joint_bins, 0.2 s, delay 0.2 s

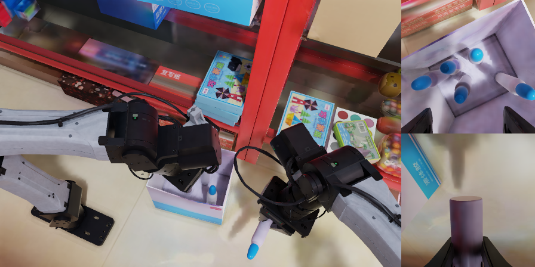R joints 47 80 69 -74 -16 60, 133 -107 150, -15 24 -96, -22 -95 -21, 22. L joints -65 80 75 -70 -18 -45, 164 85 185, 38 -9 -92, -31 -95 -4, 58. Camera -78 -51 811, 45 19 -87, 39 -92 0

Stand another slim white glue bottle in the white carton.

122 133 135 124 114 153 0 107 117 132 133 120 163 151
